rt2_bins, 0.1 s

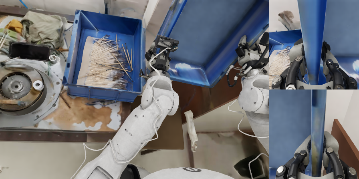R 568 -324 392, 100 -8 -1, -8 -100 -1, 13. L 571 -31 275, 98 -11 -16, -11 -99 -3, 18. Camera 132 208 850, 39 -22 -89, -1 -97 24

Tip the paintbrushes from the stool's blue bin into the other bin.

0 126 122 121 128 137 126 255 124 121 120 128 137 126 255
